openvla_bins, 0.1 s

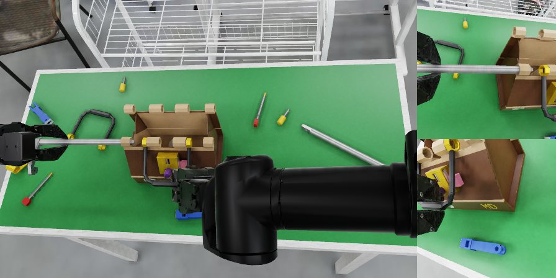R -67 94 814, -35 4 94, 2 100 -3, 11. L -323 7 865, 45 -2 89, 1 100 2, 14. Camera 915, -16 -41 -90

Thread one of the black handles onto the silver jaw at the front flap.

128 128 128 128 128 128 0 129 128 128 128 128 128 0
